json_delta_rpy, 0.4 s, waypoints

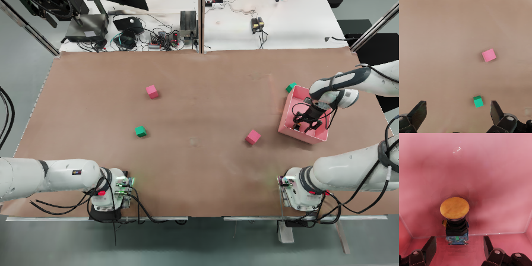R 296 -592 50, -42 21 -88, -44 -90 0, 66. L 503 491 555, 6 2 -100, 7 -100 -1, 85. Camera -52 20 935, 35 1 -94, 0 -100 -1

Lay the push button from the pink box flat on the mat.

{"right": {"position": {"x": -7.9, "y": 9.3, "z": -22.0}, "rotation": {"roll": 0.0, "pitch": 0.2, "yaw": 0.5}}}
